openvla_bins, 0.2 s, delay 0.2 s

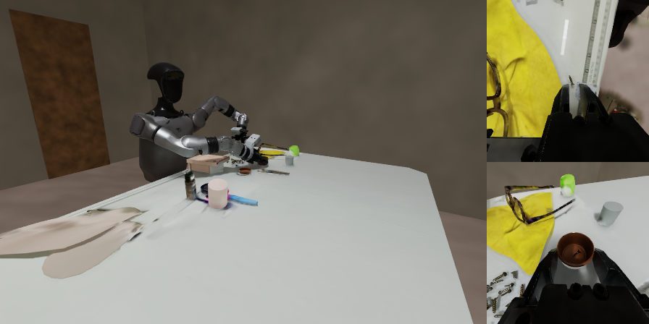R 83 -5 1083, 66 29 69, 65 22 -72, 49. L -26 -60 1285, -16 98 -10, -93 -12 35, 15. Camera 317, 0 -96 -28

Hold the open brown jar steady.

128 128 128 128 128 128 130 128 131 129 128 128 128 46
